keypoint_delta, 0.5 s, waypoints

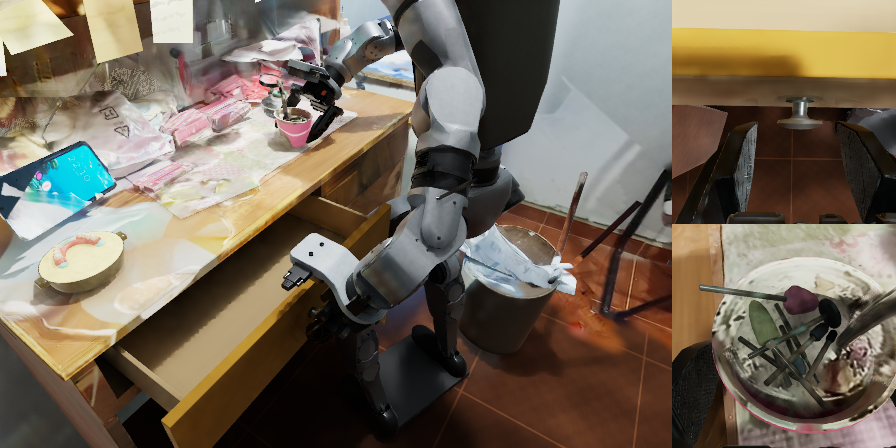R -75 340 712, -57 58 -58, -72 0 70, 82. L -17 430 350, -44 85 30, 56 -1 83, 45. Camera 467, 0 62 79, 100 0 0

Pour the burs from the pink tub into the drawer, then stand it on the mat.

R532464532502500497497502505 L502445498509499511494499490
